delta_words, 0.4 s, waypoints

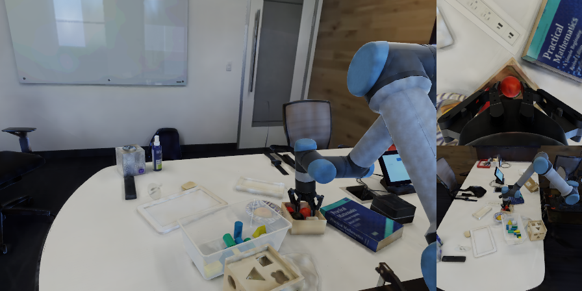R 383 603 954, 18 98 4, 80 -12 -58, 46. Camera 650, 2 34 94, 100 -6 0

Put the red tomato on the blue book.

R right 20 up 68 away 7 cw 3 close 40
